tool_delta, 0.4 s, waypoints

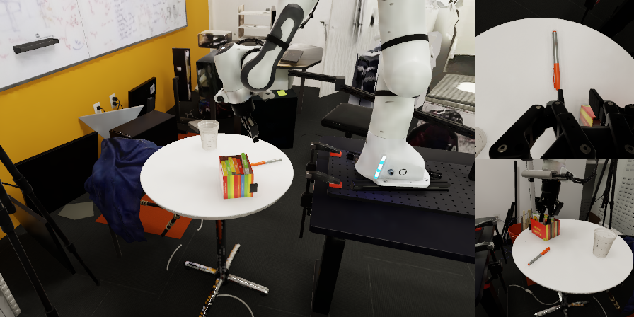R 60 538 1069, 31 94 11, 28 2 -96, 40. Camera 681, 0 51 86, 100 0 0

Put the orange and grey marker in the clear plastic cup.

R476477575500507493501
